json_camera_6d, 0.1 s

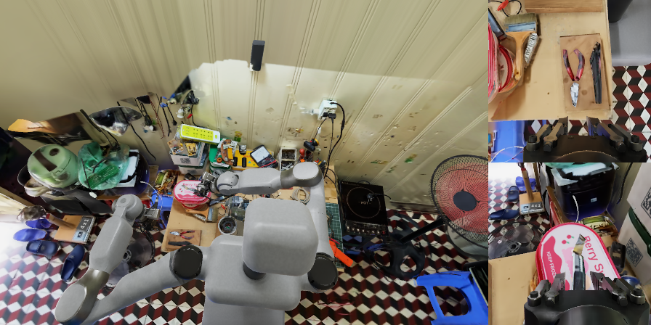R -257 147 1357, -63 19 76, 30 -84 46, 36. L -406 315 1256, 15 49 86, -11 87 -48, 26. Camera 1416, 2 -47 -88
{"right": {"position": [-0.257, 0.147, 1.357], "rotation": [-0.722, -0.510, -0.467, 0.296, -0.838, 0.458], "gripper": 0.036}, "left": {"position": [-0.406, 0.315, 1.256], "rotation": [0.982, 0.027, -0.186, -0.114, 0.872, -0.475], "gripper": 0.026}}

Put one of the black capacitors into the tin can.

{"right": {"position": [-0.243, 0.136, 1.328], "rotation": [-0.718, -0.533, -0.447, 0.319, -0.823, 0.469], "gripper": 0.037}, "left": {"position": [-0.406, 0.315, 1.256], "rotation": [0.983, 0.027, -0.184, -0.113, 0.872, -0.476], "gripper": 0.027}}
